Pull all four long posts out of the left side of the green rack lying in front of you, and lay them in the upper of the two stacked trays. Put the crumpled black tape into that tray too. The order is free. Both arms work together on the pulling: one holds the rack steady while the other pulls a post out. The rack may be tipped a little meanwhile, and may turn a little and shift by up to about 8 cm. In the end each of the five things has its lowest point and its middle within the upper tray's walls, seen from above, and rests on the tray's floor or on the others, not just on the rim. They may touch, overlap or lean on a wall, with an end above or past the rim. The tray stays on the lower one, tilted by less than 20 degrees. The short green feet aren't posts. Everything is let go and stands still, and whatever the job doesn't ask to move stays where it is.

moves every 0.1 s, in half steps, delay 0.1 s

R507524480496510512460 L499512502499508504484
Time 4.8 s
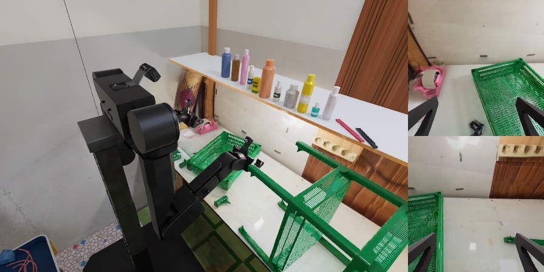C535 R557662437574537557562499421100e471673357 L491661527577535553557500418099e389673470

R513546462491520523460 L496530502498516513484
R519556454490524527469 L490538510499518519492
R516560457490524527490 L489540514499518519500
R518562456490524527500 L493538512498516516500
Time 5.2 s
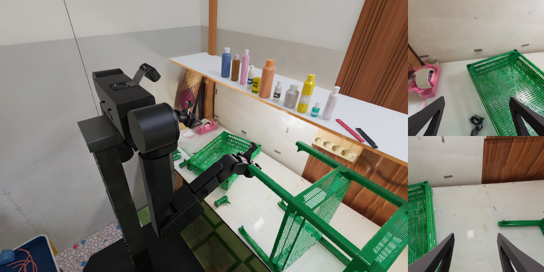C535 R559672429573553543550503413054e470674359 L491666526580542542545503411083e385671476

R519560457490524527500 L493538512498516516500
R521556458490524527500 L493540510498518516500
R520556460491524526500 L491540513500518517500
R518556459491524526500 L492540511499518519500
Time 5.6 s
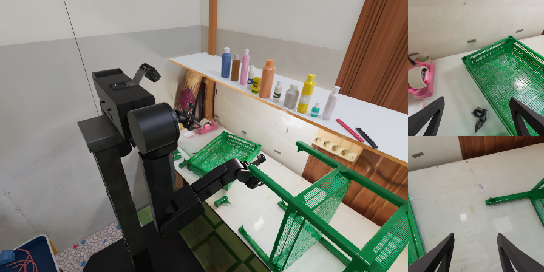C535 R563684419567569527534504406055e470674362 L490672527581550532533507406083e382668484

R515560456490526527500 L494540508497518518500
R513554455491530526500 L493538510497518518500
R509552457491530526500 L491542508499518519500
R502546460493532522500 L492540511500518517500
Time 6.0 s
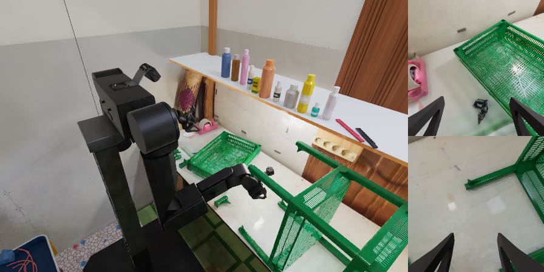C535 R565694409557582509514501401055e472674366 L489678528579558521519509402083e380665492

R498542459496536519500 L493540510497518518500
R490536463498536516500 L491542513499518519500
R486530465499536514500e501502523 L491542513499518519500
R483524465499538512500e500500520 L489544512497516518500
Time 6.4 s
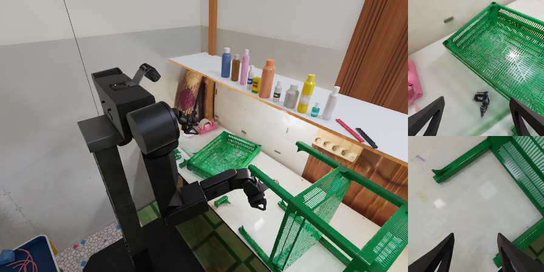C535 R563701399548588493486500401055e472675371 L489684528574566509504509401083e380661500

R483518465496536509500 L489546512497516518500
R481518471500536510500 L490548510497518518500
R480520473500538510500 L488548513499516519500
R482518467498540509500 L487550515499516519500
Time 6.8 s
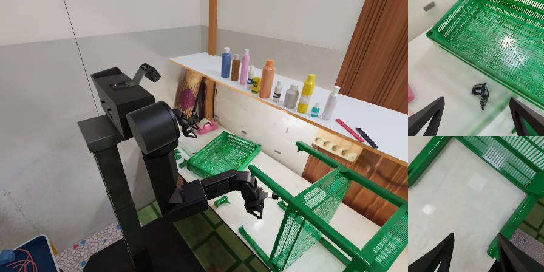C535 R560704390539589478460495409055e472675375 L488692529568573499490508401083e382657506

R480520470500538510500 L487552511497516518500
R480520470500538510500e509498519 L488552513497516518500
R481520469500538510500e511498518 L487552515497516518500
R484518468497532508500 L485550517500512517500
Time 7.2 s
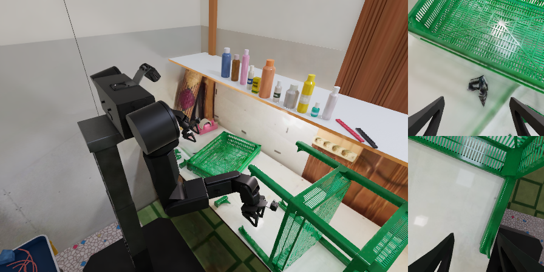C535 R556707382527591468436492423055e472675380 L488700528560579488475505403083e387654512

R487514473500530507500 L484544518501510516500
R485514487500524507500 L486538512501510513500
R492510497501512506500 L487526515500504510500
R493508500502510504500 L488520513501502508500
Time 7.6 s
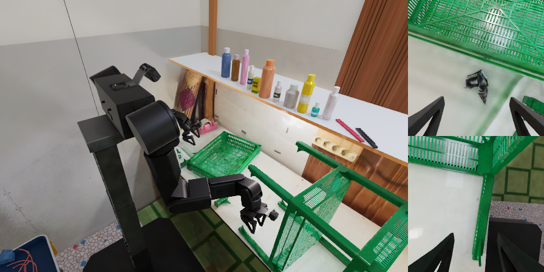C535 R554709377518591463425489435055e474674382 L488706530554583484468503405083e391653515

R492508494500512503500 L487520511501504508500
R493506492500514503500e500496530 L489520512501504508500
R494506495499512504500e501496533 L488520513501504508500
R490508500502514504500 L487522511501504508500
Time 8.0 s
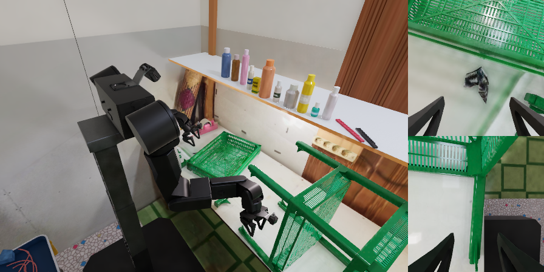C535 R552710374514591461419488442055e475674385 L487708530551584482465502406083e392652516

R492508497502512504500 L487522511501504508500
R494506498502508504500 L490516510500502507500
R498502503 L493510510
R501500506 L492506507
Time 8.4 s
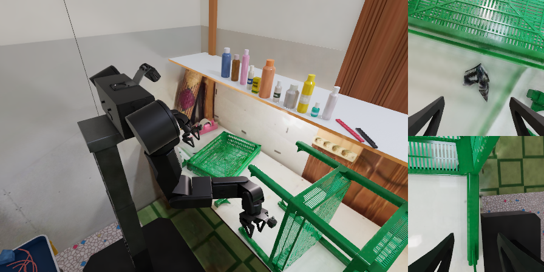C535 R551711373510592461417487446055e475674387 L487710531549585481463501407083e394651517

R499500504 L492506504
R499500504 L492506504
R499500504 L492506504
R501500506 L494504505
R499500504 L495502504
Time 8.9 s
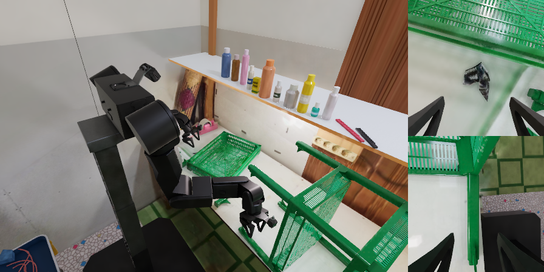C535 R552711373510592461417487446055e475674387 L486711530548586481463500407083e394651518

L496500505
hold
hold
hold
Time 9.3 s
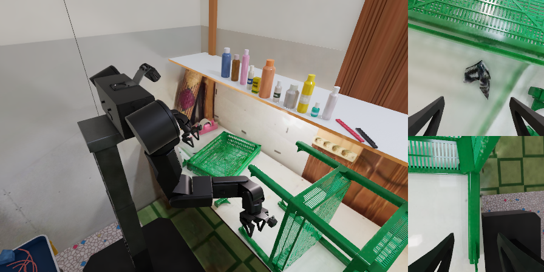C535 R552711374510592461417486446055e475674387 L486711531547586481463500407083e394650518

hold
R502518494500500500495 L512524494501504498500
R504536488498500499495 L521548488500506500500
R501548486 L527564480498506503500
R500542480 L534560468497508500500
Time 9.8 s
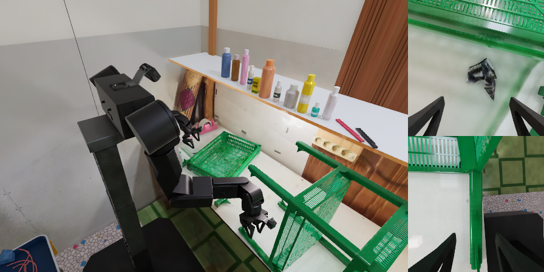C535 R552717374511592462417487446050e475674387 L487718533547586482461503408083e398650519

R504526478 L528542469494506501500
R506524475 L518532479
R508528476 L518524486
R505526476e514500468 L518522479
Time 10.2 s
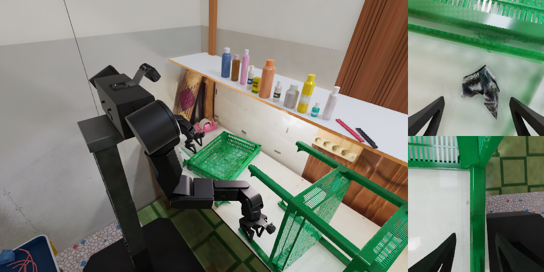C535 R552722373511592462417487446050e476674386 L490724531546587480459501409083e404651519

R505514479e515500466 L517514477
R509508477 L514510481
R505514484 L515506483
R501518486 L515508483
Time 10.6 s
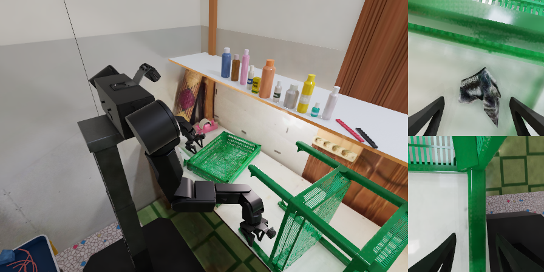C535 R553725371510592462416487447050e478674383 L491726530546587480459500409083e406651518

R503516482 L519508481
R504514481e512500474 L516508482
R505514479e513500472 L516506482
R507504478 L513506482
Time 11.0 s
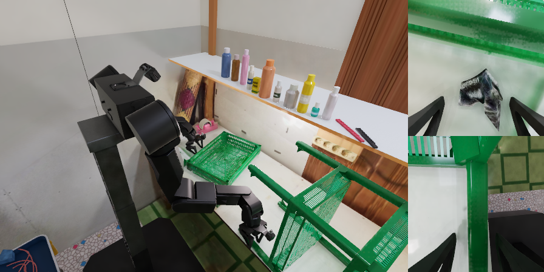C535 R553728370510592462416488447050e478674382 L491727530546587480459500409083e406651518

R502504487 L515504483
R500502490 L514502481
R502502491 L516502482
R503500490 L516502482
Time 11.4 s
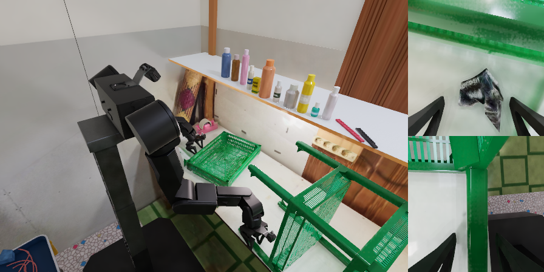C535 R553728370510592462416487447050e479674381 L492728529546587480459500409083e407651518

R502500491 L511500486
R501500488 L504500495
R500500493
hold
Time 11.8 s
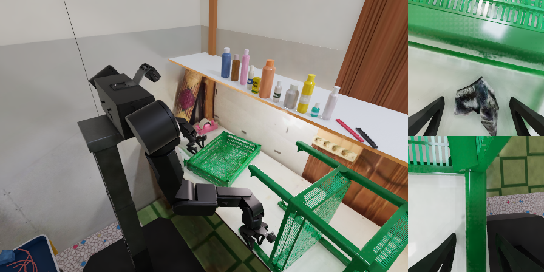C535 R553728369510592461416487447050e479674380 L493728527546586479458500409083e408652517

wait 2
R501500498502500501495 L503508500500500500495
R501500498500500500495 L503516500500500500495
R501500498500500500494 L502514497500500500494
R498502503502500501494 L501510496499500502494
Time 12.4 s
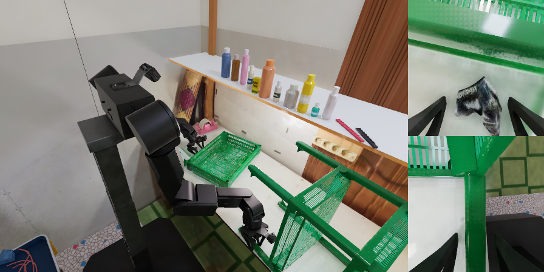C535 R553728368510592461416487447044e479674379 L494729528547586479458501409078e409651518

R499502502500500500494 L499510494499500502495
R499500502500500500494 L498510496499498502494
R498502503502500501494 L496510495500498503494
R499500502500500500494 L496508495500498503494
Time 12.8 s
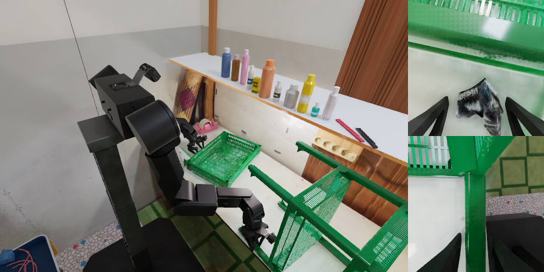C535 R553728368510592462416487447033e479674379 L494729528547586479457501410069e409651518

R500500500500500500494 L498508496499498502494
R500500500500500500494 L500506497499498502494
R500500500500500500494 L496508495499500502494
R500500500500500500494 L498508496499498502494
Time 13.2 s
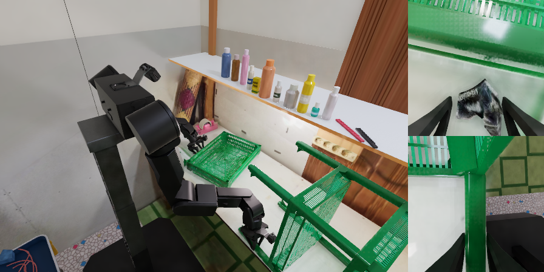C535 R553728368510592462417487446025e479674379 L494729528547586479457501409062e409651518

R500500500500500500494 L495508496499498502494
R500500500500500500494 L497508498499498502494
R500500500500500500495 L497506500499498502494
R499500502500500500495 L496506499499498502494
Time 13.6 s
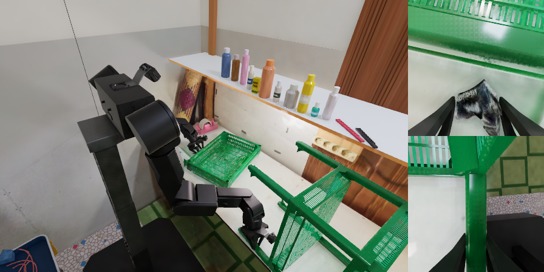C535 R553728368510592462417487446022e479674379 L494729528547586479457501410054e409651517

R500500500500500500507 L494508498499498502494
L496508499499498502494
L496506499499498502494
L496508499499498502495
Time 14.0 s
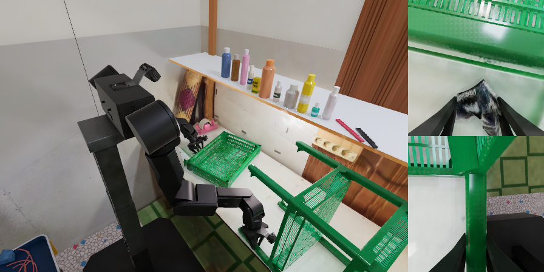C535 R553728368510592462417487446022e479674379 L494729528547586479457501410050e409651517

R496500499 L490480503499498502495
R491500498 L482450507500498503507
R488500496500498500500 L486426509501500498500
R485500494e487502478 L484420518504500501500
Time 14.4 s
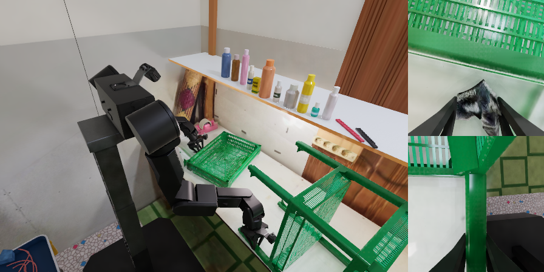C535 R553728368510592462417487446022e478674379 L493722527544587479458499409050e407652517

R484500495497498500500e488502476 L487420518505500504500
R488500496 L491418508505500504500
R490500493500496500500 L492422501505500506500
R490500493 L494426495507500508500
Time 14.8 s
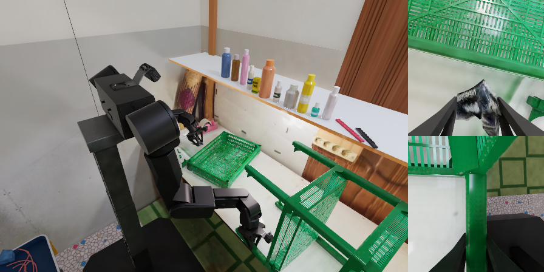C535 R550728368511592461418486445022e476674376 L492707528539590481459499409050e402652517

R486500492 L503440475507500508500
R488500496500498500500 L512454454507500508500
R486500495 L518476431504500508500
R486500495500496500500e489502477 L529490410501504506500
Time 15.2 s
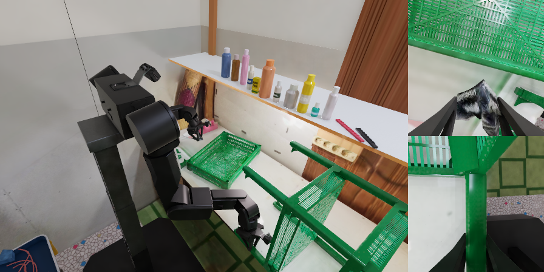C535 R548728367511592461418486444022e474675375 L493698524531594489463501407050e403653516

R486500495e489500474 L528500404501506508500e525516479
R489500494 L523500415503504510500e526508489
R491500496 L520498423506504509500
R489500494501498498500 L528492421504504505500
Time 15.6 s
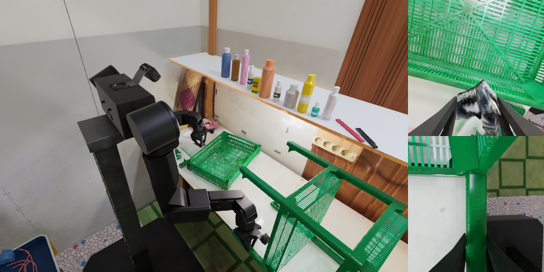C535 R546728367512592461419486443022e472675372 L498699509523597491463500407050e409656512

R488502496 L530496415502504507500e542508484
R490500497 L528502421504502508500e543500492
L521522438506506509500
Re501500486 L524536448504504505500
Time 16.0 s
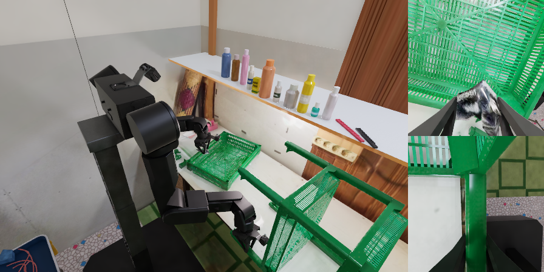C535 R545729366512591462420487442022e471675371 L503700494517598494463501407050e416658508

Re503498485 L514552468
L499558487e510492507
L490554503e504488518
L486532509
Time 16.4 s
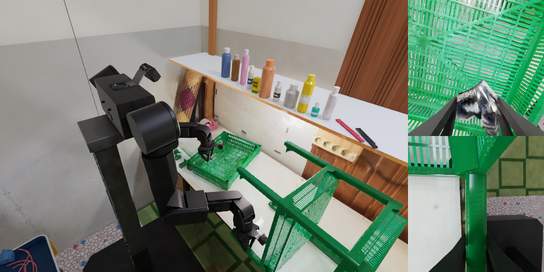C535 R544729366512592462419487442022e471675370 L506710487517598493461500408050e420659505

L489522522
L493522520
L491524518
L492522514e501488516
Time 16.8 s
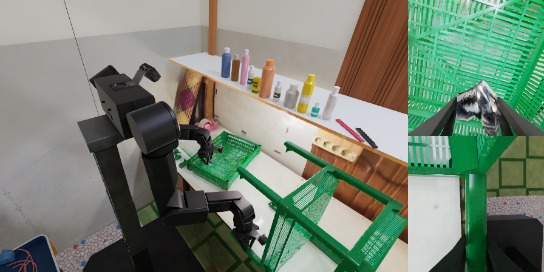C535 R544729366512592462419487442022e471675370 L505714488516598493462500407050e421658506

L493518512e503488517
L491518516
L490518517
L490518517
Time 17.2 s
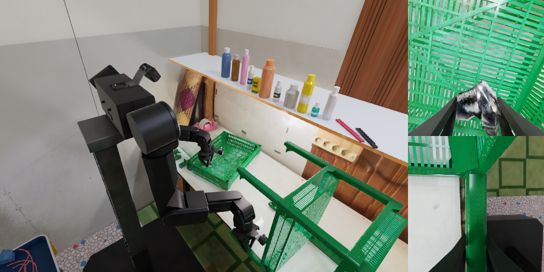C535 R544729366512592462419487442022e471675370 L506717488516598493462500408050e422658507

L491512516
L492506514
L493504512
L493504512
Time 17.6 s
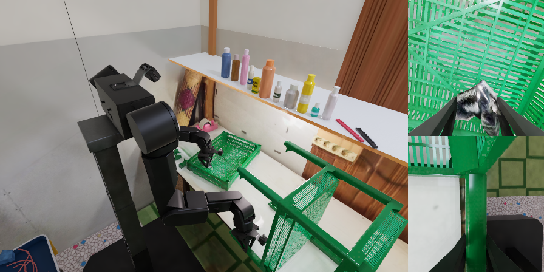C535 R544729366512592462419487442022e471675370 L506718488516598493462499408050e422658507

L493502512
L493502512
L493502512
L494502508
L495502504
L497502500
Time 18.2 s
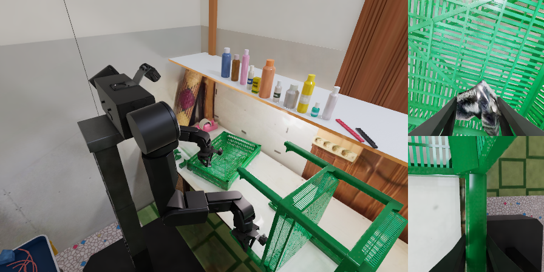C535 R544729366512592462419487442022e471675370 L505718489516599494462500407050e422656508

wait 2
Le506482522
Le518462543
Le526450552
L503496500e532448548
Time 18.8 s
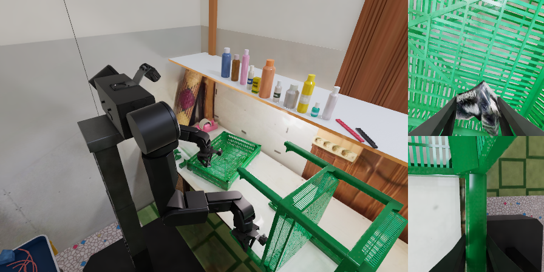C535 R544729366512592462419487442022e471675370 L504719490515599494462501407050e424652513

L501498496e537442547
Le542436548
L496498505e547430547
L494500508e550426544
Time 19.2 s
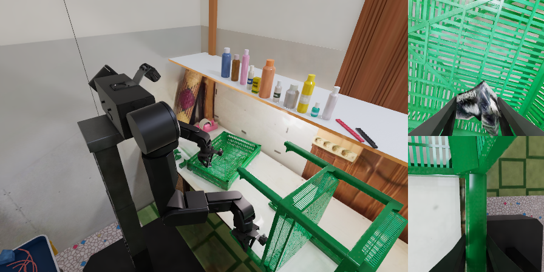C535 R544729366512592462419487442022e471675370 L505719488516598493461500408050e430643520

L493502510e554424538
L492504511e557424530
L491504513e548436523
L491504513
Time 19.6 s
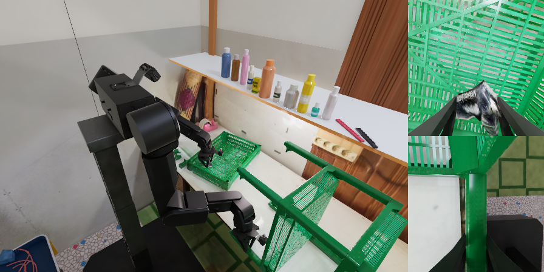C535 R544729366512592462419487442022e471675370 L506718488516598493460500408050e437634524

L491506508
L494504508
L500500507
L502498507
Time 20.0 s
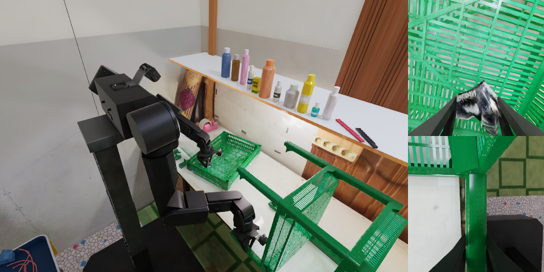C535 R544729366512592462419487442022e471675370 L505719489515599494461500408050e439631525

hold
hold
hold
hold
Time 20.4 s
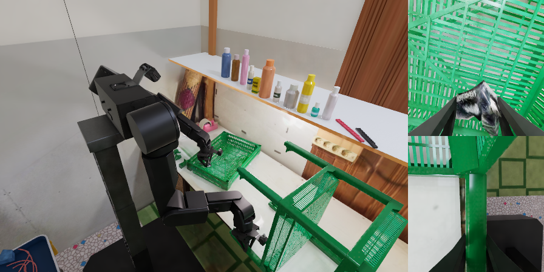C535 R544729366512592462419487442022e471675370 L505719489515599494462500408050e440630526

hold
L500500500500500500514
L500500500500500500514
L501500498500500500509
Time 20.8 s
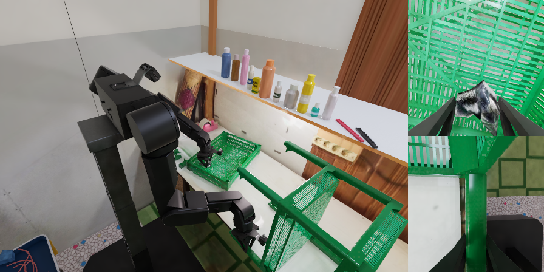C535 R544729366512592462419487442022e471675370 L505719490515599494462500408062e440630526

hold
hold
hold
L500470497498502496500
L501440498493504492500
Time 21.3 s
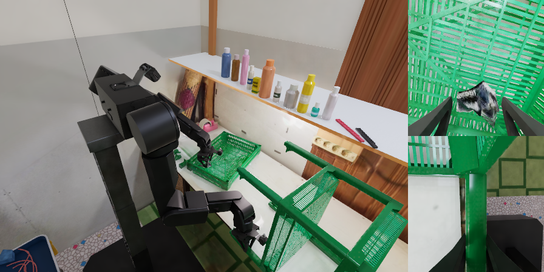C535 R544729366512592462419487442022e471675370 L505718489516599493462500408063e439629527

L502422501493504490500
L506420502494502488500
L506424482489506487500
L504426471488508486500
